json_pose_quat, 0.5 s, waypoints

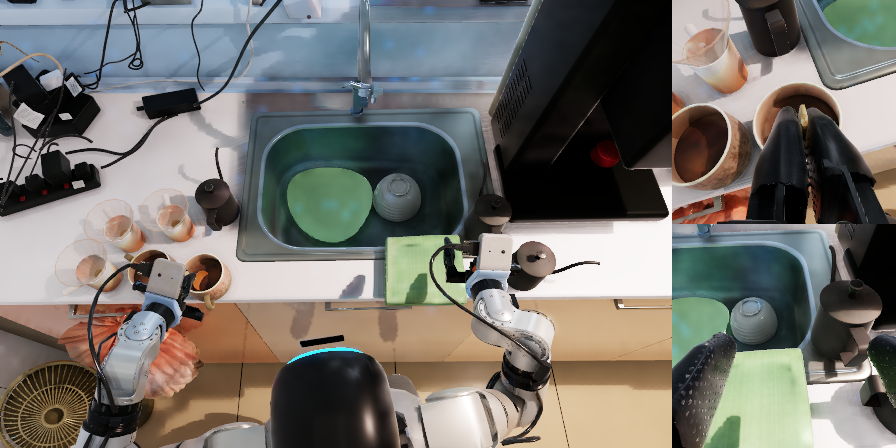R 273 -267 168, 89 -17 -43, -19 -98 -1, 78. L 300 248 136, 78 -20 -59, -37 -91 -17, 2. Camera 11 -5 862, 44 -4 -90, -14 -99 -3
{"right": {"position": [0.273, -0.267, 0.168], "rotation": [0.047, 0.841, -0.084, 0.533], "gripper": 0.078}, "left": {"position": [0.300, 0.248, 0.136], "rotation": [0.008, 0.868, -0.208, 0.450], "gripper": 0.002}}

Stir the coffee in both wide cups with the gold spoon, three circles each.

{"right": {"position": [0.272, -0.267, 0.167], "rotation": [0.047, 0.841, -0.083, 0.532]}, "left": {"position": [0.318, 0.237, 0.134], "rotation": [0.014, 0.871, -0.207, 0.445], "gripper": 0.000}}
